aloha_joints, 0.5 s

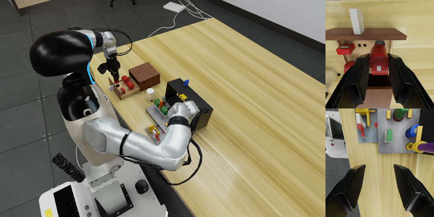R joints -72 -63 71 -15 28 48 64, 267 -114 122, -2 27 -96, 100 3 -1, 43. L joints -66 91 -89 16 84 -68 11, 192 343 76, -1 -1 -100, -5 100 -1, 24. Camera -16 -480 790, 33 56 -76, 86 -51 0
[-1.156, 1.593, -1.558, 0.285, 1.459, -1.192, 0.196, 0.30, -1.259, -1.107, 1.237, -0.256, 0.489, 0.839, 1.114, 0.55]

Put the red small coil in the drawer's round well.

[-1.130, 1.582, -1.566, 0.297, 1.448, -1.158, 0.182, 0.00, -1.259, -1.107, 1.237, -0.256, 0.489, 0.839, 1.114, 0.56]
